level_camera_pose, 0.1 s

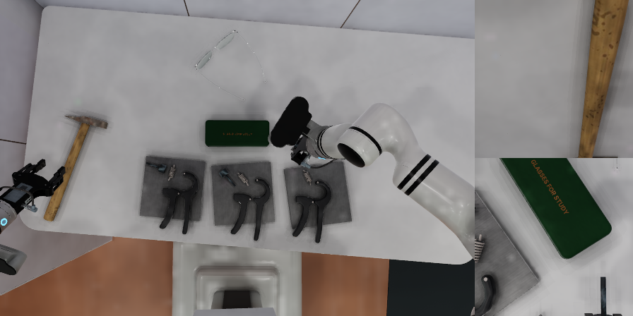R 145 804 77, -12 99 7, 54 1 84, 19. L -427 779 22, 22 77 60, -94 0 34, 42. Camera 868, 0 100 6, 100 0 0
R536701269488599507554501584019 L393695256522577560406500534042

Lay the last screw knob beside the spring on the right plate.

R537700270488599507554500584000 L393695255522577560406500534043
